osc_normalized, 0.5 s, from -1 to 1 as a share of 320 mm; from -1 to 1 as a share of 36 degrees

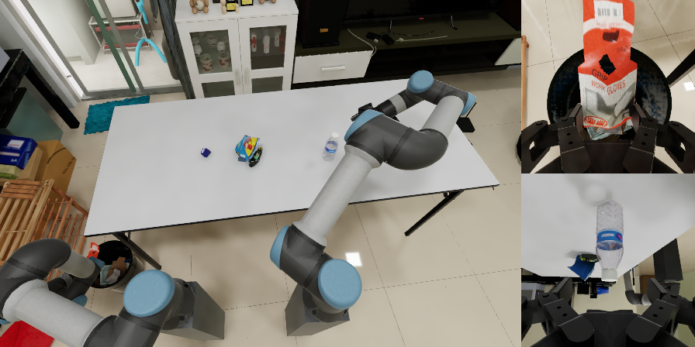R 652 -484 946, -20 84 -50, -97 -23 0, 85. L 247 825 397, 56 -10 -82, -18 -98 -1, 54. Camera -147 -41 1812, 55 -2 -83, -4 -100 -1

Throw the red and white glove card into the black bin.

[0.000, 0.000, 0.000, 0.000, 0.000, 0.000, -0.99, 0.025, 0.000, -0.143, 0.000, 0.000, 0.000, 0.65]
